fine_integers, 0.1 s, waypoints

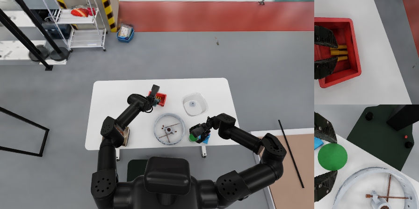R 321 -250 44, -17 30 -94, 87 50 0, 62. L 640 13 46, 52 -26 -82, -44 -90 0, 22. Camera 69 41 1227, 41 -2 -91, -2 -100 2
32114,-25005,4414,-14163,-24469,-2566,6204,64007,1320,4641,27947,-6480,8842,2163

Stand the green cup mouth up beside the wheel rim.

32114,-25005,4414,-14128,-24462,-2588,2120,63608,1448,5813,27955,-6463,8825,2191
